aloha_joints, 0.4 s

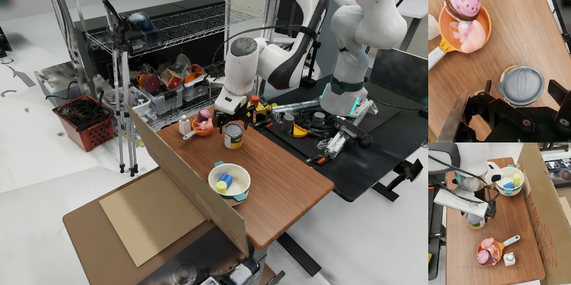R joints 1 20 -7 -130 -16 144 -59, 509 -79 60, -9 -19 -98, -93 37 2, 89. Camera 984 508 655, -42 -63 -66, -83 56 0
[0.022, 0.345, -0.115, -2.267, -0.286, 2.507, -1.037, 1.00]

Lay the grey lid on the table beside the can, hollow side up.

[0.022, 0.339, -0.115, -2.270, -0.286, 2.505, -1.039, 1.00]
